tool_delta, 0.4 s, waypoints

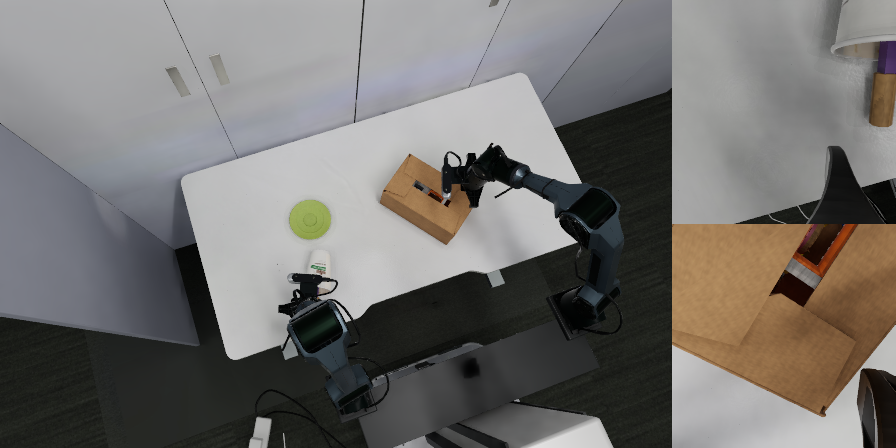R 359 1283 480, 1 99 11, -1 -11 99, 0. L -82 1361 156, -9 98 16, 100 9 -3, 33. Camera 1455, 0 96 28, 100 0 0

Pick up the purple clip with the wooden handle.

R500500500 L514513511494510501501
